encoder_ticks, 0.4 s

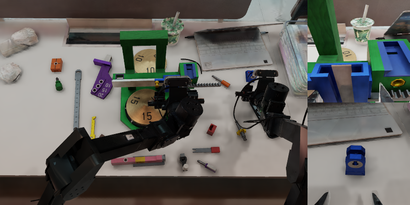R joints -4 125 70 25 -4 -3, 570 -332 46, 86 1 -50, 2 -100 1, 42. L joints -49 126 87 16 -55 -19, 468 -28 157, 95 14 -27, 15 -99 1, 55. Camera 17 -5 862, 48 4 -88, 11 -99 1
2001,3471,2849,2338,2006,2018,42,1494,3482,3043,2228,1421,1827,55

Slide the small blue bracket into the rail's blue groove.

2002,3582,3001,2290,2009,2026,41,1493,3482,3043,2219,1419,1829,54
